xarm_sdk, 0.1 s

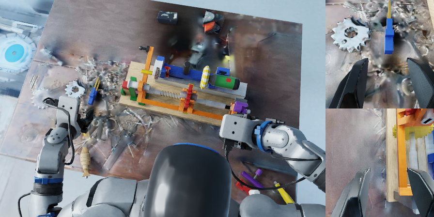R 209 -74 140, 23 61 -76, 96 -4 26, 43. L 219 310 44, 78 -4 -62, -4 -100 1, 44. Camera -1 41 859, 31 6 -95, 19 -98 0
right.set_servo_cartesian([209.2, -73.8, 139.8, 161.2, -36.6, 99.0])
right.set_gripper_position(447)
left.set_servo_cartesian([218.6, 310.1, 43.9, 179.0, -51.6, -1.4])
left.set_gripper_position(458)

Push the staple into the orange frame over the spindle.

right.set_servo_cartesian([209.2, -73.8, 139.8, 161.1, -36.6, 99.0])
right.set_gripper_position(443)
left.set_servo_cartesian([217.5, 308.3, 41.0, 180.1, -51.4, -2.3])
left.set_gripper_position(454)
